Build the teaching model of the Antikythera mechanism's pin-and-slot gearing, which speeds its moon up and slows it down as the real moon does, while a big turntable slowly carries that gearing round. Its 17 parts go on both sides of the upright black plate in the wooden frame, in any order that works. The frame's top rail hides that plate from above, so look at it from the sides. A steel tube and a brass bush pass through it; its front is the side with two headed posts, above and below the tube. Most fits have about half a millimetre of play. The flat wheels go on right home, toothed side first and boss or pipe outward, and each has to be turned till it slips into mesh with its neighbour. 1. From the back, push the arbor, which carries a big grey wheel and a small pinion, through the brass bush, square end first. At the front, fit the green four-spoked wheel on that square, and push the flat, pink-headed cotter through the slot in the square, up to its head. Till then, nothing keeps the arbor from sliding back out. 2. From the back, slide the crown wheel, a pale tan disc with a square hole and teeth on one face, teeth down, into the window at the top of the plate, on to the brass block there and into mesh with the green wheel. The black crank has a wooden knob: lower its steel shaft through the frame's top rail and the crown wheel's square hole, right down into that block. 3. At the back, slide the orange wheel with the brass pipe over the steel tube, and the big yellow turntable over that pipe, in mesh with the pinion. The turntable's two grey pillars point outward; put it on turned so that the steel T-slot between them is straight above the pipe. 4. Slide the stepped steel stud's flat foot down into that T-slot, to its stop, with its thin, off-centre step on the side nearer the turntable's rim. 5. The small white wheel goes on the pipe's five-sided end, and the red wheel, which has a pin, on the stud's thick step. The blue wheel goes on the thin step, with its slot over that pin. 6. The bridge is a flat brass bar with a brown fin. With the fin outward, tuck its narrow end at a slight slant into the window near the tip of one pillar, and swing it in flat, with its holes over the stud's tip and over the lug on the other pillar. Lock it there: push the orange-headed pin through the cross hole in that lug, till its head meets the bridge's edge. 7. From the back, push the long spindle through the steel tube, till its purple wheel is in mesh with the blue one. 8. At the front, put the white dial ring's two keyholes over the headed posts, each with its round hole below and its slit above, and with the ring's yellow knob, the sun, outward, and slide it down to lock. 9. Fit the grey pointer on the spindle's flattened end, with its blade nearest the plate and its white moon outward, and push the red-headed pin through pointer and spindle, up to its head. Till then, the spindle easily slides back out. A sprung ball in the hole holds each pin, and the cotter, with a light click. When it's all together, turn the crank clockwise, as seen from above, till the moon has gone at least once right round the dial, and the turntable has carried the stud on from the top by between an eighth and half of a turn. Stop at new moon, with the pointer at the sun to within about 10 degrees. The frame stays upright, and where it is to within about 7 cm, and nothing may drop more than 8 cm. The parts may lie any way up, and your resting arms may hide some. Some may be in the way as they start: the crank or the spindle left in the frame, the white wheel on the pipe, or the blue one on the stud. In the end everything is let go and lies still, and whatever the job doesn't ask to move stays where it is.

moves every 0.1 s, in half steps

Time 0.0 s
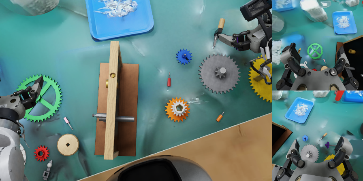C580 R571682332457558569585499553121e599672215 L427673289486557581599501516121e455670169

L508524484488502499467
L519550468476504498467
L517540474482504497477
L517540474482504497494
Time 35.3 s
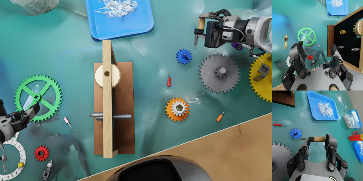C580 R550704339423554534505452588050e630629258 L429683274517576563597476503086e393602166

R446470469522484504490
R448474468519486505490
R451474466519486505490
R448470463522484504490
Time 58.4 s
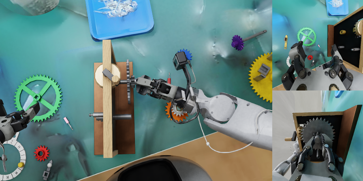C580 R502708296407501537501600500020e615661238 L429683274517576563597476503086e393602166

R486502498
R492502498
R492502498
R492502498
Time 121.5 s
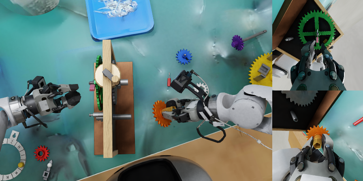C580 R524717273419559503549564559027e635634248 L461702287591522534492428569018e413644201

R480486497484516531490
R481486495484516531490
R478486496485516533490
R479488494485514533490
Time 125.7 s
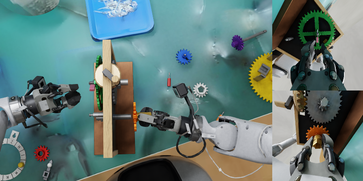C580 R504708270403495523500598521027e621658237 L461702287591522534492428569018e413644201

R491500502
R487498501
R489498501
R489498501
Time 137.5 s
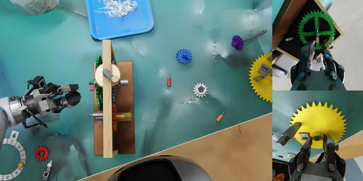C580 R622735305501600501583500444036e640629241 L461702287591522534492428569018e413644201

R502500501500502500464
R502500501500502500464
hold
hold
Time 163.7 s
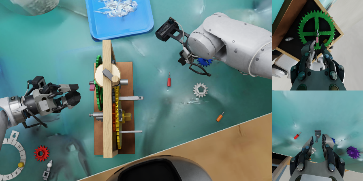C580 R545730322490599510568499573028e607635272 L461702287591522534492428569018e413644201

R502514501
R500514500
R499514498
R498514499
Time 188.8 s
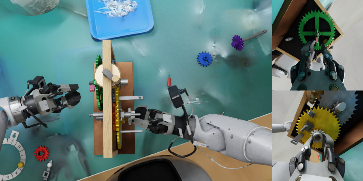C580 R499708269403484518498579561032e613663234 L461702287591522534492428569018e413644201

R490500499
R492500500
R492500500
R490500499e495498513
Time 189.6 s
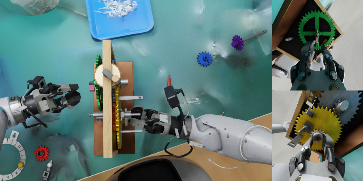C580 R497708269403483518498579561032e612663236 L461702287591522534492428569018e412644201

hold
R498500499500500500514 L491504487508510510517
R500500500500500500510 L482510475514522518517
R500500500500500500508 L475512471517526523511
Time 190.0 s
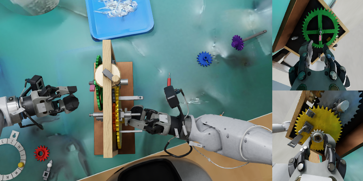C580 R497708269403483518498579561041e612663236 L459703284592528527505424564033e412642202

L475514471516526525500
R527504499 L475512469517526523500
R554506498 L475510471519526524500
R572508509499502489500 L478510474515522521500
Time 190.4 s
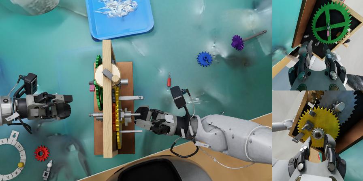C580 R503708269403484518499579561041e615661236 L455706278590541514528419552034e409638204

R573506521499504479500 L481506478512518518500
R573500529502504478500 L483508479510518515500
R571498535501504473500 L481508478512520518500
R570498541500506469500 L481510476514520518500
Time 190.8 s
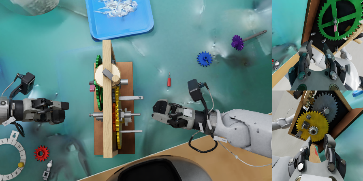C580 R516709274402501522514579560041e627651238 L451708273586551506545420539034e407635203

R556492538501504473500 L485506479512516516500
R554490539503504474500 L483508479510518515500e484474498
R559492544501504471500 L481508476514520518500e482470499
R553490541502504476500 L482508481510516517500
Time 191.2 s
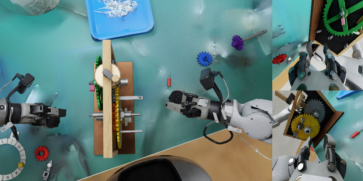C580 R527709282405520524531574559041e636639240 L448710269580560501558423526034e404631202

R551490540503506474500 L483508479510518515500
R555492541502506469500 L483508477514520518500
R550490538502504476500 L484506481510516515500
R551490540502504476500 L485506479511516513500
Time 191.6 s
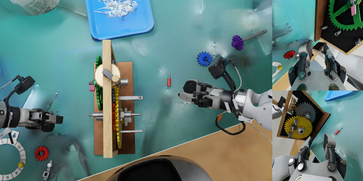C580 R537708289412538528547567558041e641629240 L445711265573569496569428512034e402628200

R557492542499504471500 L481510476514520518500
R549488542500504475500 L483506479510516515500
R549488542503506474500 L487504480511516513500
R555492543502506469500 L481508476514520518500
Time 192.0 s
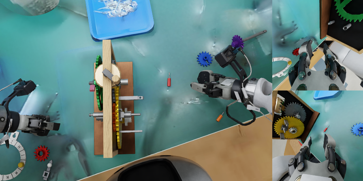C580 R548708296422555530561557555041e644621240 L441713261563577494577437496034e400625197

R549488540502504476500 L485508479510518515500
R549486542502504476500 L486506482511518513500
R557492544501504471500 L483508479512520516500
R547488541502504476500 L485506479510516515500
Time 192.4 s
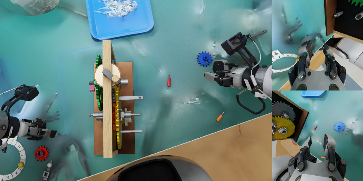C580 R559707304435569532572544553041e645616240 L438715257553584493582446481034e398622194

R547488541502506476500 L485506479510516515500
R555490543501506471500 L481508476514520518500
R547488541502504476500 L485508479511516513500
R547488543502504476500 L486508476512518516500
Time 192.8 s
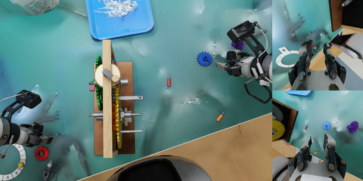C580 R569706311450580534581530551041e645614240 L434717253542590495584458466034e396619190

R552490545501504471500 L479510472515524521500
R531490533502504484500 L478512465517526523500
R506492516 L478512465517526523500
L481514464517526523500
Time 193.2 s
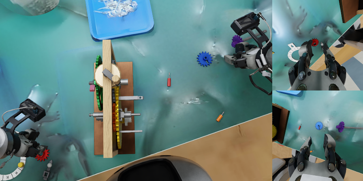C580 R574705315458584535584522549041e645614241 L429719248526597500582479447034e394616184

L480516466515526522500
L481518464513526520500
L483518469512522518500
L488516474511516513500
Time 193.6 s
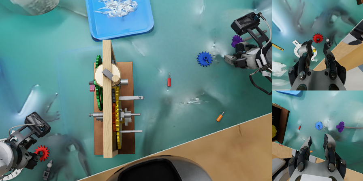C580 R574705316458584535584522549041e645614241 L425722243512599508573496432034e393614179

L496516484507508506500
L499518489
L499516496499502502500
L501516498
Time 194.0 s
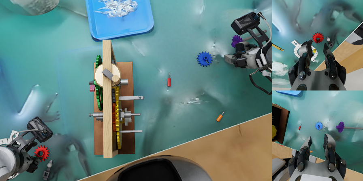C580 R574705316458584535584522549041e645614241 L424725241510599509571499430034e393614178

L501514498
L499516496501502502500
L501516496
L503510497
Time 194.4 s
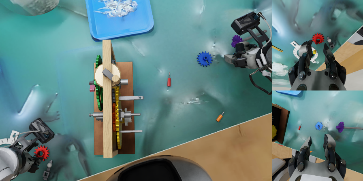C580 R574705316458584535584522549041e645614241 L424727241509599510571501429034e394615179

L502504499
hold
hold
L502514501
L502524501
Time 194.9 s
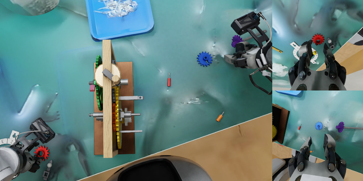C580 R574705316458584535584522549041e645614241 L424729241509599510571501429034e394616179

L502528499
L502518499
L501514498
L500514500
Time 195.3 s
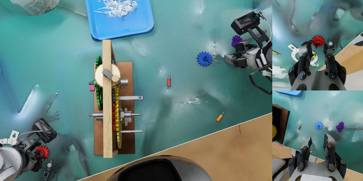C580 R574705316458584535584522549041e645614241 L425733241509599510571501429034e394618181

L500516500
L502516501
L501512498
L501510498
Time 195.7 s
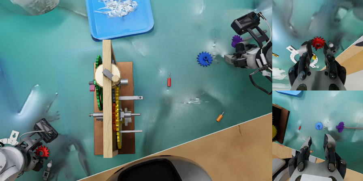C580 R574705316458584535584522549041e645614241 L425735241509599510571501429034e395620182

L500508500
L502506501500502500466
L501504498500502500466
L501502498500500500478
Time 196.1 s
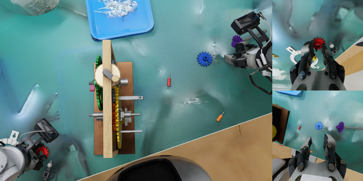C580 R574705316458584535584522549041e645614241 L425736241509599510570501429021e395620182

L501502498500500500480
L501502498500500500480
L501502498500500500480
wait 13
L501476498
L501452498
L513418507
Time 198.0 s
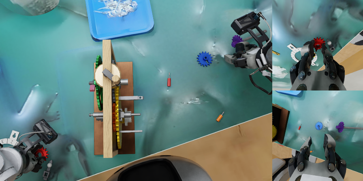C580 R574705316458584535584522549041e645614241 L425730240509599509570500429021e394617180

L527398513
L541390519
L542390519
L546388520
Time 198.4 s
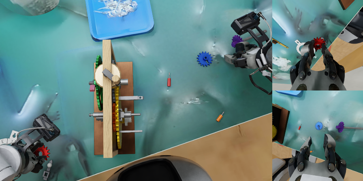C580 R574705316458584535584522549041e645614241 L433709242509599508570500429021e393611177

L546388520
L546390520
L546392520502500501490
L552392522
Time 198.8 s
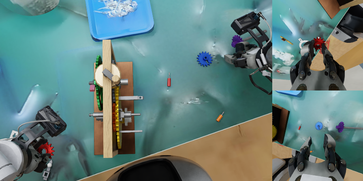C580 R574705316458584535584522549041e645614241 L443688245509599508571499430021e392607179

L557394525e502502533
L562398524504502499490e504502549
L568402524
L576410526
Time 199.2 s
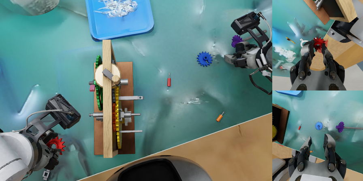C580 R574705316458584535584522549041e645614241 L455669248509599508572499430021e393607189

L583416530
L580438527504502499490
L566456524
L565468519e530458576
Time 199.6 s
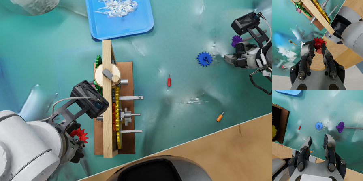C580 R574705316458584535584522549041e645614241 L471658253510599510572500430021e398602206

L542478513e522460549
L542490515
L558496517
L574498519
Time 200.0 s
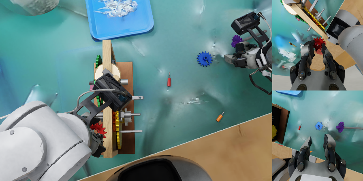C580 R574705316458584535584522549041e645614241 L482656256510599510572500430021e404597217

L546498512e532466544
L544510514e534464538
L551520518501498502490
L566528517
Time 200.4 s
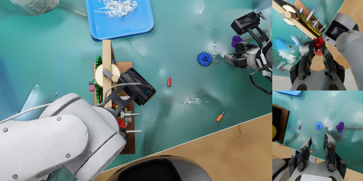C580 R574705316458584535584522549041e645614241 L492658259509599511572501431021e412593227

L543518509
L537526508e536480530
L544538512e543480534
L550548515
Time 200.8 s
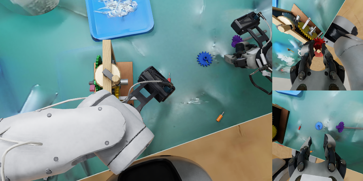C580 R574705316458584535584522549041e645614241 L502665262510599511572501431021e420592234

L533532509
L531536506
L537548510e538514527
L544560507e548520529
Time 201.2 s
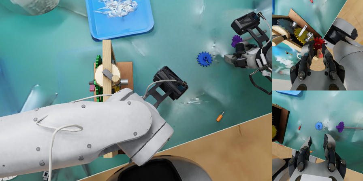C580 R574705316458584535584522549041e645614241 L509673264510599511572501430021e427595240

L526540505
L526542505498498499490
L531554508
L536566505
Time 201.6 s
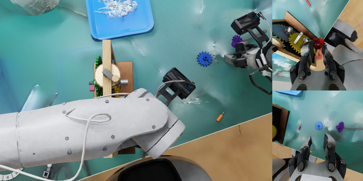C580 R574705316458584535584522549041e645614241 L515683265510599511572500431021e434600243

L524542504
L522544504
L527556507
L532568504
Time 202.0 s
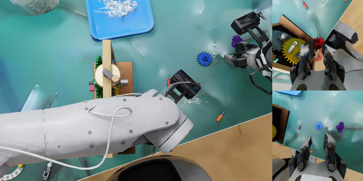C580 R574705316458584535584522549041e645614241 L520693267510599511573500431021e440607245

L520544501
L520544503
L527556507
L532568504e538558498
